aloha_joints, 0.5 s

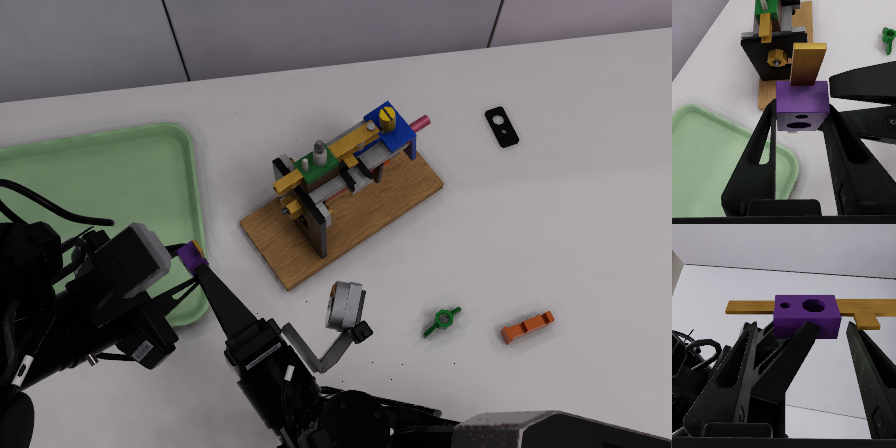R joints 70 127 -70 -74 -37 77, 285 136 239, 86 47 18, 15 10 -98, 55. L joints -17 85 -75 25 -30 33, 304 151 238, 50 -70 -51, -86 -48 -19, 26. Camera 71 47 912, 36 -5 -93, -14 -99 0
[-0.298, 1.477, -1.306, 0.439, -0.519, 0.571, 0.28, 1.213, 2.212, -1.219, -1.298, -0.645, 1.336, 0.59]

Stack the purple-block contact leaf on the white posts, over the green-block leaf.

[-0.298, 1.477, -1.306, 0.439, -0.519, 0.571, 0.00, 1.193, 2.233, -1.277, -1.254, -0.622, 1.342, 0.58]
